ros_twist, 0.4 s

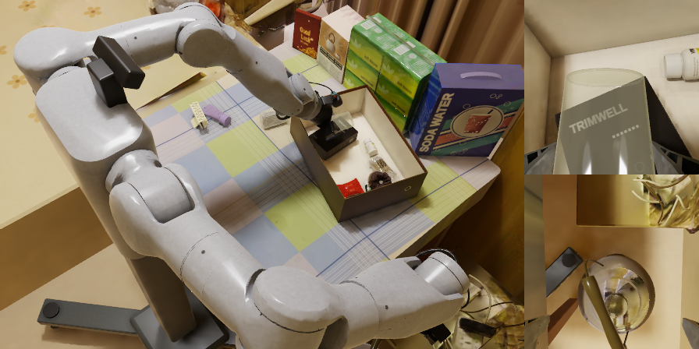R 338 -534 163, 18 0 -98, 0 -100 0, 74. L 623 6 73, 63 -9 -77, -34 -92 -17, 52. Camera -116 -616 1174, 35 45 -82, 80 -60 0

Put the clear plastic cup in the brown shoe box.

right_twist: {linear: {x: 0.000, y: 0.000, z: 0.000}, angular: {x: 0.00, y: 0.00, z: 0.00}}
right_gripper: {position: 0.074}
left_twist: {linear: {x: 0.000, y: -0.001, z: 0.000}, angular: {x: 0.00, y: 0.00, z: 0.00}}
left_gripper: {position: 0.017}
